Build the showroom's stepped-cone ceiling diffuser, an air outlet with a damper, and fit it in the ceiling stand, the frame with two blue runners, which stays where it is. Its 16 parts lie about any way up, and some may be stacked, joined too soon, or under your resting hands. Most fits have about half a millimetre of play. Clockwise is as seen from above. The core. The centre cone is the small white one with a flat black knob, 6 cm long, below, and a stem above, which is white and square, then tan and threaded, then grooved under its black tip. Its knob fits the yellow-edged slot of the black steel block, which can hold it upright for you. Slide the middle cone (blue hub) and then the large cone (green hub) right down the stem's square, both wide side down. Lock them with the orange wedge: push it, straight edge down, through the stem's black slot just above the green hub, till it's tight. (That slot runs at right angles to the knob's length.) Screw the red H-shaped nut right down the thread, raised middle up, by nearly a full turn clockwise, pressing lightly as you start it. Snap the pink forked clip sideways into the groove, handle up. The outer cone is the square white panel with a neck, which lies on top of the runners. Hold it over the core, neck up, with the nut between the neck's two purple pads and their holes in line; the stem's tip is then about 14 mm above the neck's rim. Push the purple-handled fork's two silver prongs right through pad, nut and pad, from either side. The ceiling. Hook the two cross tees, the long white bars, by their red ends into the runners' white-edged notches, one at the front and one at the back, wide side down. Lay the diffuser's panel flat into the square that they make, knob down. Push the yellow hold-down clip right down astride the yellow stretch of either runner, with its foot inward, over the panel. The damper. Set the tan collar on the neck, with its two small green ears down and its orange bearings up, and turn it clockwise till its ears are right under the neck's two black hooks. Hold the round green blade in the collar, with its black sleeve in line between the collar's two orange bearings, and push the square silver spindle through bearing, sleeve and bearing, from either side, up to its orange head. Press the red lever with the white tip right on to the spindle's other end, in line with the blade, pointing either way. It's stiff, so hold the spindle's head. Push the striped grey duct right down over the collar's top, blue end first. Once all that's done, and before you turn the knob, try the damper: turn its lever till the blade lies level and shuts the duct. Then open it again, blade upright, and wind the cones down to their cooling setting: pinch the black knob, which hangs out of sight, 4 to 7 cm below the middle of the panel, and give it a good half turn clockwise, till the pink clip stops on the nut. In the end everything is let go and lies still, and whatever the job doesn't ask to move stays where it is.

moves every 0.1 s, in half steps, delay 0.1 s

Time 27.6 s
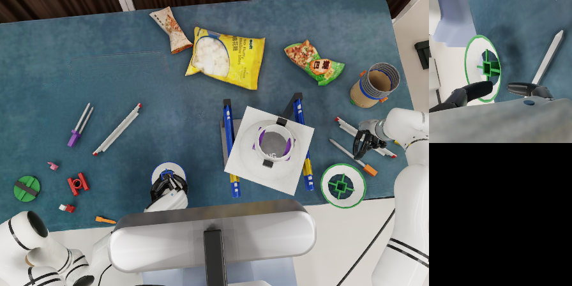C577 R605764301462565435520575563019e595656262 L471744282484564575598500520029e414671245

L502514498
L500514498
L500514500
L500514500
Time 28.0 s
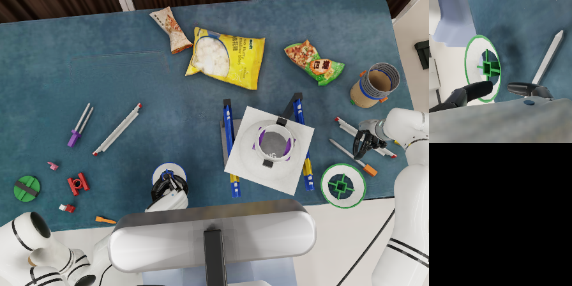C577 R605764301462565435520575563019e595656262 L471747282484564575598500520029e414673245

L502514498
L500514498
L500514498
L500516500
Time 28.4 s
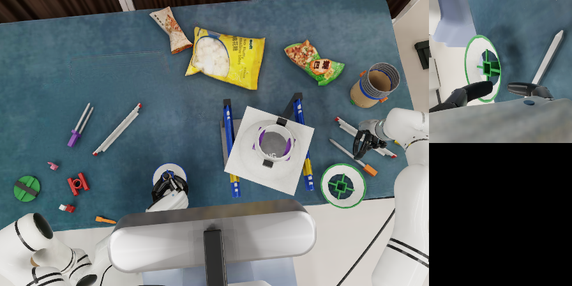C577 R605764301462565435520575563019e595656262 L471749282484564575598500520029e415675244

L502512498
L502512498
L500514500
L500514500
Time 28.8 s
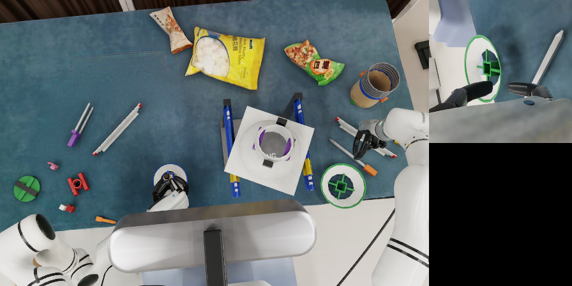C577 R605764301462565435520575563019e595656262 L471751282484564575598500520029e415677244

L500514500
L500516498
L500516498
L500516500
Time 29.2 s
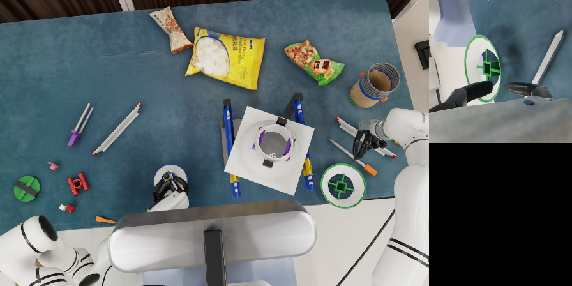C577 R605764301462565435520575563019e595656262 L471754282485564575598500520029e415680243

L500516500
L500516498
L500516498
L500516498
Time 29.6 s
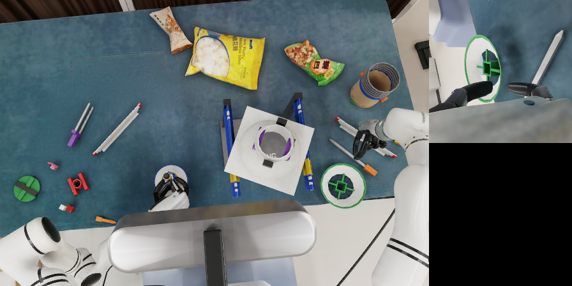C577 R605764301462565435520575563019e595656262 L471756282485564575598499520029e416682243

L500518498
L500516500
L500514500
L500510498
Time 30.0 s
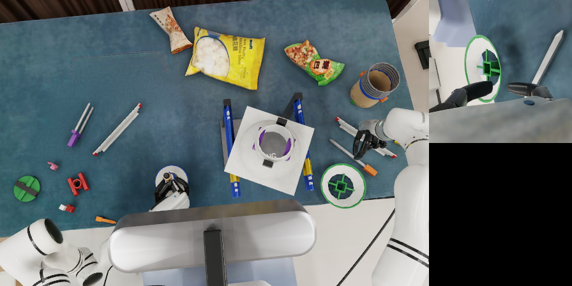C577 R605764301462565435520575563019e595656262 L471759282485564575598500520029e416684242

L500506498
hold
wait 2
L500502498498498500514
L500502500498498500506
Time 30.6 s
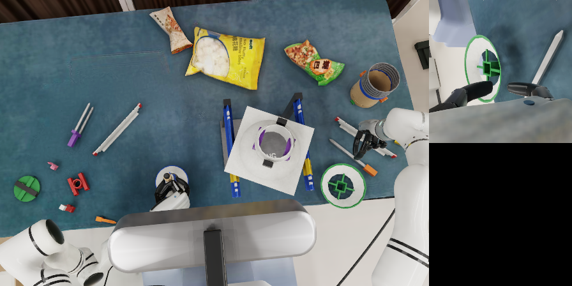C577 R605764301462565435520575563019e595656262 L471759282484565575598500521029e416684242

L500500500500500500505
hold
hold
hold
L500500498500500500517
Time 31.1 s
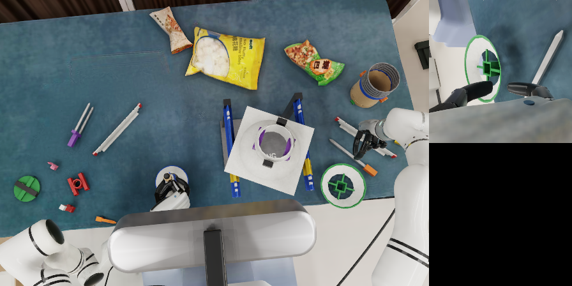C577 R605764301462565435520575563019e595656262 L471759282484565575598500521029e416684242

L500498498500500500517
L500498498500500500509
hold
hold
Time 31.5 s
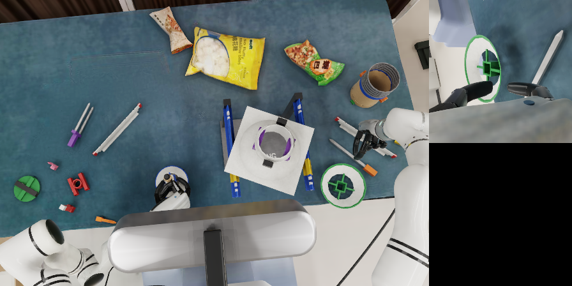C577 R605764301462565435520575563019e596656261 L471759281484565574598500521038e416684242

hold
R499508492501508506500 L504478480
R496514483503514514500 L508456461500496498500
R499512486501510510500 L505466470
R500506496503510506500 L499460488499490492500
R498504498505512509500 L496440496499484488500
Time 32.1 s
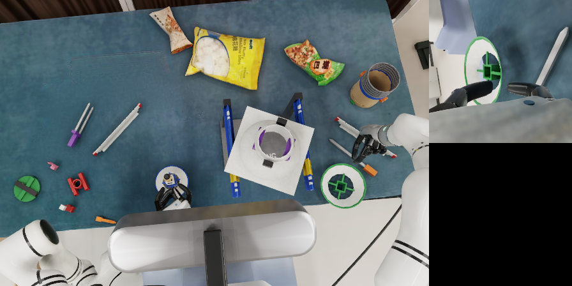C577 R604766299453563439519575563019e600657259 L472752276483565574597498524038e414682241

R503504492505512511500 L498426496500480484500
R502502496503508506500 L496454500499486492500
L498456498499486490500
L496440498499482488500
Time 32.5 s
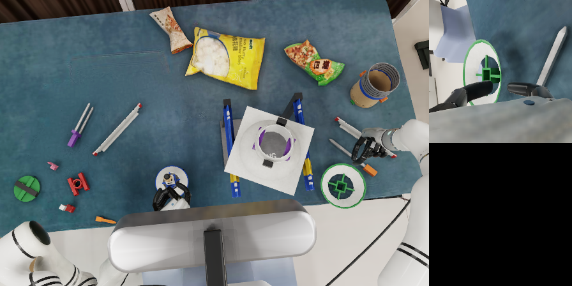C577 R605767297446562443519575563019e602657258 L472740275480566572593491534038e411679240

L498428498500480484500
L496454500499486490500
L486462515499488490500
L477452530501486490500
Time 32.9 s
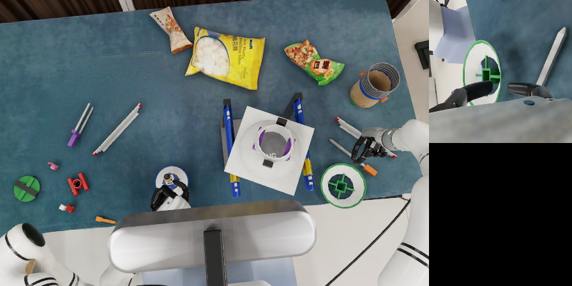C577 R605767297446562443519575563019e602657258 L471729275478569569588483544038e409677240

L477448532501486490500
L478458542501488492500
L475464554501490494500
L474464562501492494500
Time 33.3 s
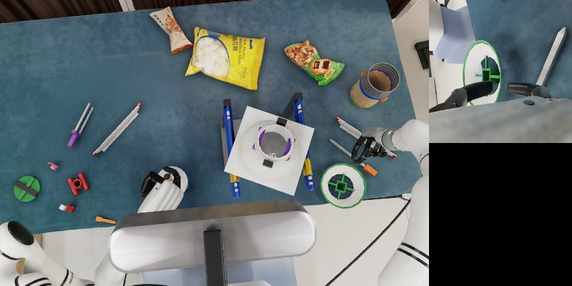C577 R605767297446562443519575563019e602657258 L466721284477571567582477552038e408669241

L484476539
L490472541502494498500
L495466552499490494500
L494454562501490492500
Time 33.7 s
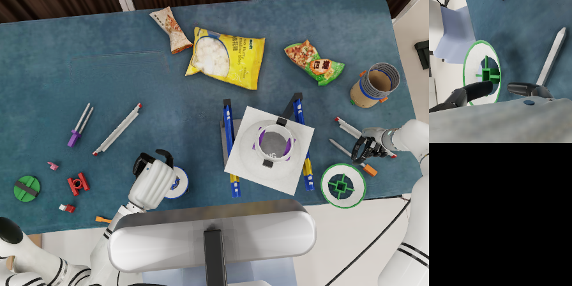C577 R605767297446562443519575563019e602657258 L463715293476572565578474557038e408659242

L496472538500494496500e500468498
L487468535500494496500
L476462540495492489500
L469448549497488490500
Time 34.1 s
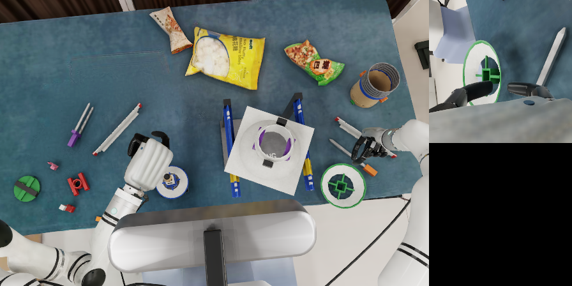C577 R605767297446562443519575563019e602657258 L460708301477575562573471562038e408649240

L455454532497490492500
L441462510495494491500
L427466503495494493500
L453478503
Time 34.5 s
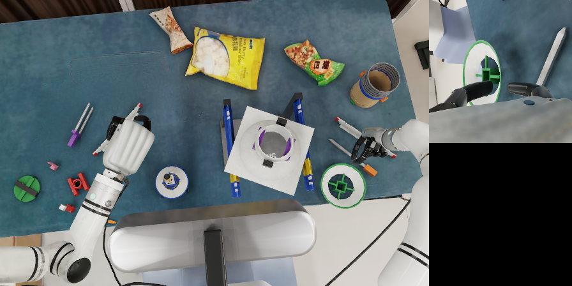C577 R605767297446562443519575563019e602657258 L450700305480579558567468567038e405637233

L455480492496496498500
L448480477493498491500
L428474473493496493500
L453484483
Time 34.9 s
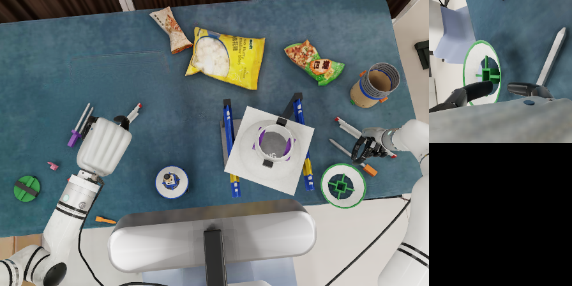C577 R605767297446562443519575563019e602657258 L439696301484583554564467570038e403626221

L462480474492498497500
L464478456485500486500
L452470453487500491500
L471468449481500488500
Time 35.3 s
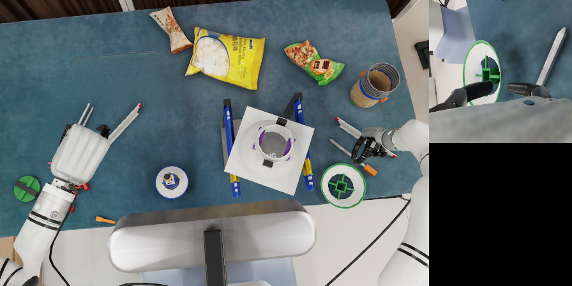C577 R605767297446562443519575563019e602657258 L434692294492588546561468572038e405617210

L490466443476502482500
L484478456474504483500
L469494473473504485500
L453522483475504488500
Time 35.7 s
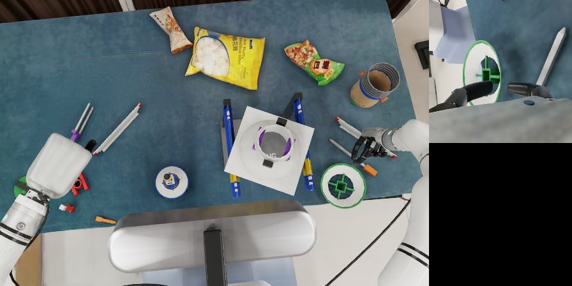C577 R605767297446562443519575563019e602657258 L431688285509596527558473577038e410609200

L447544491475506489500
L461544492479506492500
L475548489484506494500
L484560482483506490500
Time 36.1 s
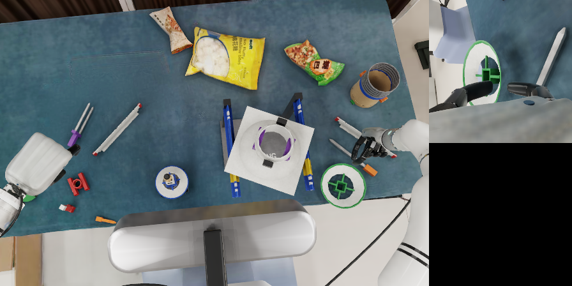C577 R605767297446562443519575563019e602657258 L423696283515598513559481578038e407612203

L482572478479506490500
L489544487488504495500
L491544485488504495500
L490558481485506492500
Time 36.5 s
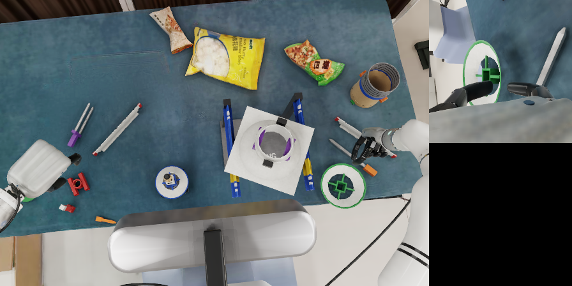C577 R605767297446562443519575563019e602657258 L420707279521598502561486578038e403619209

L486574477481506492500
L495546485488504495500
L493546485488504495500
L490556481485506492500
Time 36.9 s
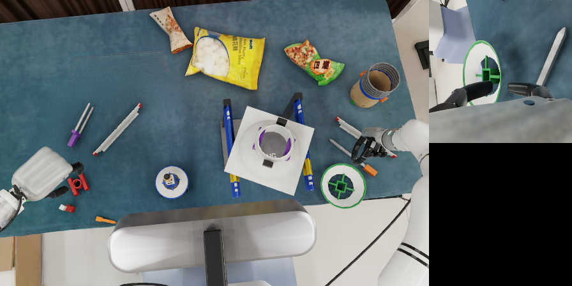C577 R605767297446562443519575563019e602657258 L418717276525596491563491577038e399626214

L488568477481506492500
L495546485488504495500
L495538487490504495500
L495536487490504495500
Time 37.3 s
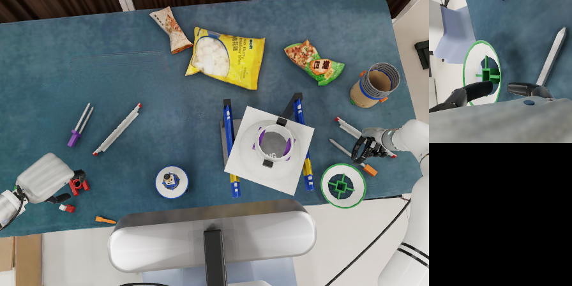C577 R605767297446562443519575563019e602657258 L415728272528594481565496576039e396634218

L495536487492504497500
L497528490492502495500
L497522492494502495500
L499520494496502498500
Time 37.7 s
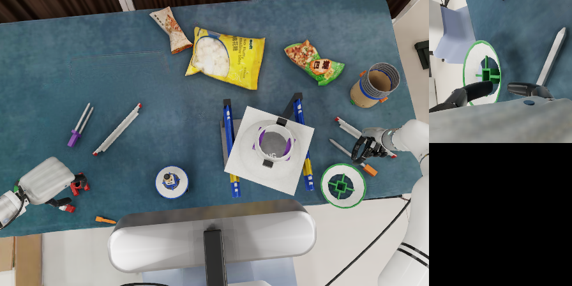C577 R605767297446562443519575563019e602657258 L414734270530592475567498575039e395640221

L500516496494500497500
L498514496
L498514496496502500500
L499514494
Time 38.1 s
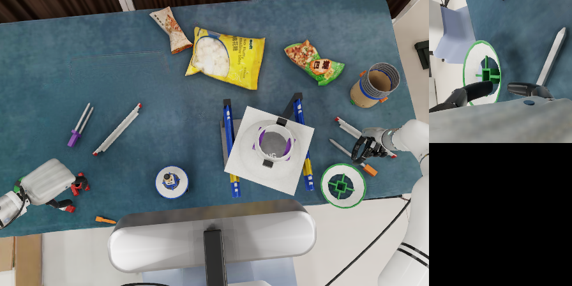C577 R605767297446562443519575563019e602657258 L414736269531591473567500575039e395642222

L500512496
L500506498
hold
hold
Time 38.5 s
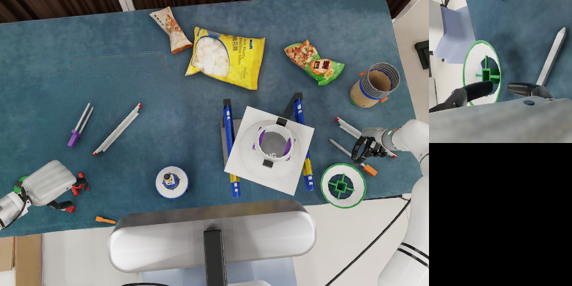C577 R605767297446562443519575563019e602657258 L414738269531591472567500574039e394643222

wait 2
R489514489
R478526476
R480526474
R487516487
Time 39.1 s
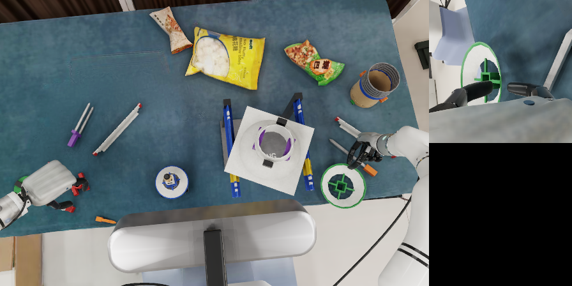C577 R601771294445562443519575563019e602656258 L414738269531591472567500574039e394644222

R493510493500498498490
R495506493500498498490
R498504498500498498491
hold
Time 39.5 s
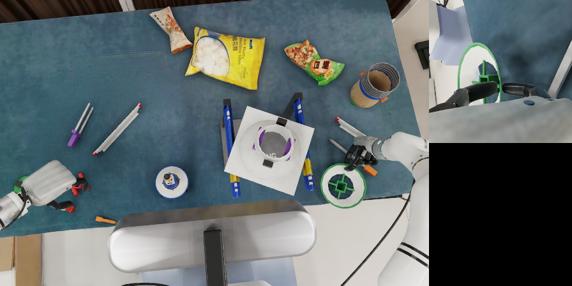C577 R600772292446562443520575563001e602655258 L414738269531591472567500574039e394644222

hold
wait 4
R501480506
R501462510
R499452514
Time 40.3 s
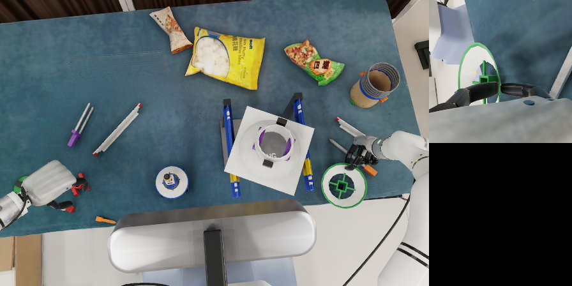C577 R600769294447563443520575563001e601654258 L414738269531591472567500574039e394644222

R495452512
R497472506
R498490502
hold
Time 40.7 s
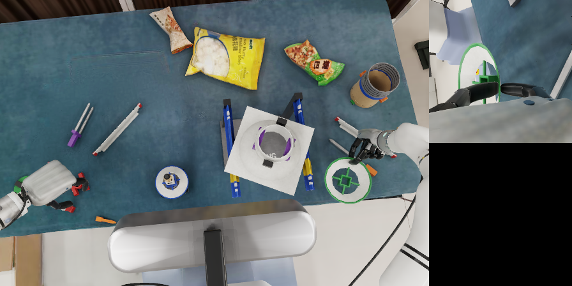C577 R600763295447563443520575564001e601648257 L414738269531591472567500574039e394644222

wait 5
R492470499504500504500 L520484506495504489500
R484442496507502509500 L537470510492506481500
R484430500511502509500 L547464513494510481500
R490454501507502507500 L531478507497506490500
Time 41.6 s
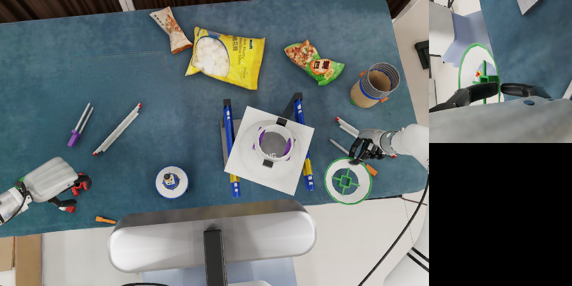C577 R597754294444562445516573566001e603642253 L419733270540586466569497573039e395644224

R490454501507502507500 L531478509497506490500
R484442494507502509500 L539468510492506483500
R482430498509502509500 L547462515494510481500
R490454497506502505500 L531478509497508488500
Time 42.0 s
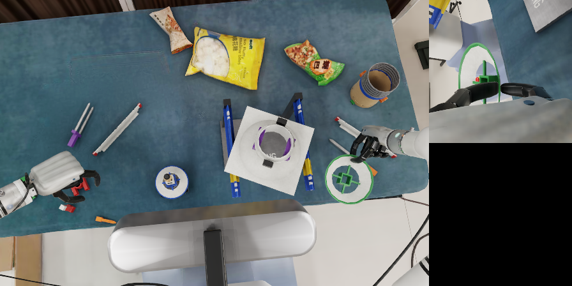C577 R594742294440562449513570570001e604633247 L426727272547579461571493570039e397645227

R488454497505502507500 L533476509495506487500
R482440494507502509500 L541470510494506483500
R482428498511504509500 L547462513494508479500
R490454497507502507500 L531476509495506487500
